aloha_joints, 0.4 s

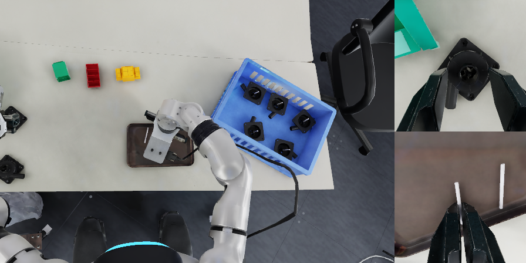R joints -92 -31 95 42 0 -34 60, 311 -70 15, -3 6 -100, 40 92 4, 2. L joints -63 58 -33 43 -44 64 -20, 356 303 31, 41 -2 -91, -6 -100 0, 39. Camera 141 3 860, 20 -19 -96, -6 -98 18
[-1.095, 1.009, -0.571, 0.751, -0.771, 1.117, -0.341, 0.47, -1.614, -0.548, 1.666, 0.737, -0.007, -0.592, 1.044, 0.03]

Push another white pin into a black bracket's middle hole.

[-1.095, 1.009, -0.571, 0.751, -0.771, 1.117, -0.341, 0.49, -1.623, -0.610, 1.654, 0.605, 0.045, -0.439, 1.073, 0.00]
